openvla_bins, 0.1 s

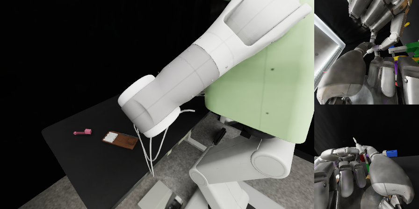R 38 -141 824, -80 -59 -13, 51 -78 37, 15, tips -42 -84 194, -41 -106 195, -24 -79 96, -4 -83 91, 16 -88 80. L 32 -143 821, 69 -40 60, -68 -8 73, 14, tips -41 83 193, -42 106 194, -25 76 99, -5 79 94, 14 82 85. Camera 564, 0 -82 -57

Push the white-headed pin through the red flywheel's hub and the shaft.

128 128 128 128 128 128 0 128 128 128 128 128 128 128 128 128 128 128 128 128 128 128 128 129 128 128 128 128 60 127 126 129 128 129 128 128 128 128 128 128 128 128 128 128
